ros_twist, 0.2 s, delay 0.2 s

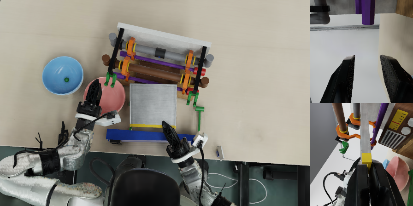R 231 -11 137, 76 58 30, 41 -6 -91, 3. L 316 190 151, 99 -11 -2, -2 2 -100, 31. Camera 77 -5 940, 26 3 -97, 13 -99 0

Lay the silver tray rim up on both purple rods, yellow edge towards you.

right_twist: {linear: {x: 0.021, y: 0.012, z: 0.000}, angular: {x: 0.03, y: 0.06, z: -0.14}}
right_gripper: {position: 0.000}
left_twist: {linear: {x: 0.000, y: 0.000, z: 0.000}, angular: {x: 0.00, y: 0.00, z: 0.00}}
left_gripper: {position: 0.032}
